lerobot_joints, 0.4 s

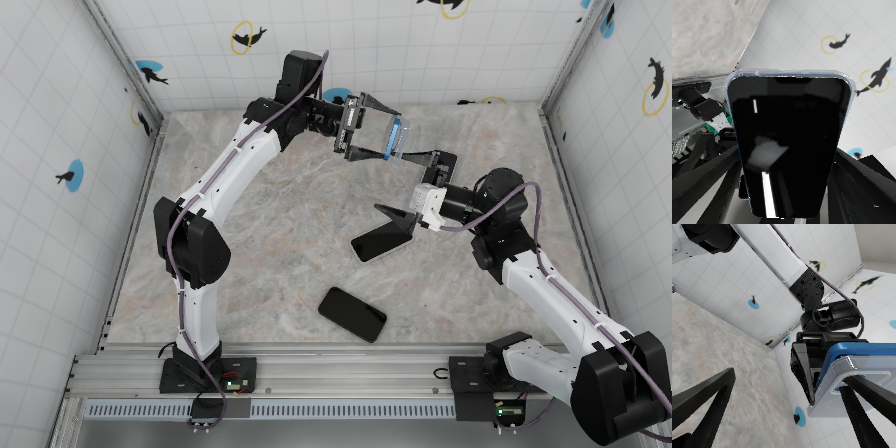R joints 21 62 38 29 -50 -41, 267 -72 333, 36 93 5, 62 -28 73, 93. L joints -30 117 118 -32 69 -103, 359 -77 352, -19 -96 -19, 64 -27 72, 75. Camera -163 -14 951, 49 5 -87, 1 -100 -5
{"right_j1.pos": 20.6, "right_j2.pos": 62.5, "right_j3.pos": 38.5, "right_j4.pos": 29.3, "right_j5.pos": -49.9, "right_j6.pos": -41.3, "right_grip.pos": 100, "left_j1.pos": -30.3, "left_j2.pos": 117.1, "left_j3.pos": 117.6, "left_j4.pos": -31.9, "left_j5.pos": 69.1, "left_j6.pos": -102.6, "left_grip.pos": 80}

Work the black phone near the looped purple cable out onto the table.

{"right_j1.pos": 21.1, "right_j2.pos": 62.8, "right_j3.pos": 38.5, "right_j4.pos": 30.1, "right_j5.pos": -50.3, "right_j6.pos": -41.0, "right_grip.pos": 100, "left_j1.pos": -30.6, "left_j2.pos": 117.7, "left_j3.pos": 118.4, "left_j4.pos": -33.0, "left_j5.pos": 69.4, "left_j6.pos": -101.9, "left_grip.pos": 37}
